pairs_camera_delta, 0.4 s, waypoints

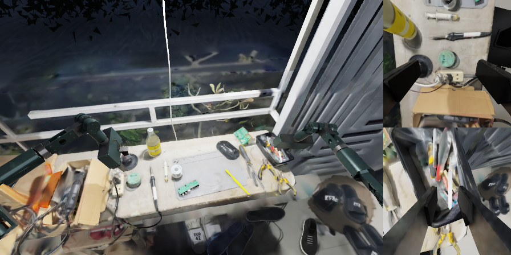R 496 117 998, 2 41 91, 100 5 -4, 30. L -306 154 837, 26 64 73, 22 69 -69, 80. Base. Camera 889, 0 -71 -71

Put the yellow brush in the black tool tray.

R: position x=-142 y=+57 z=-28 rotation rx=+2.0 ry=-15.4 rz=-18.4 grip=+1 | base forward=+0 left=+0 turn_left=+0.0
